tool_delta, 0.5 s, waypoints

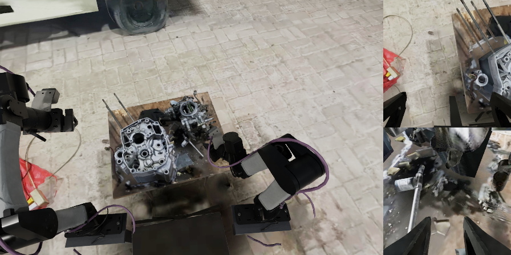R 74 827 425, -54 54 65, 77 -1 64, 35. L -421 569 361, -4 89 46, 100 0 8, 90. Camera 872, 0 85 52, 100 0 0

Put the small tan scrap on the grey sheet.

R498495499502500500499
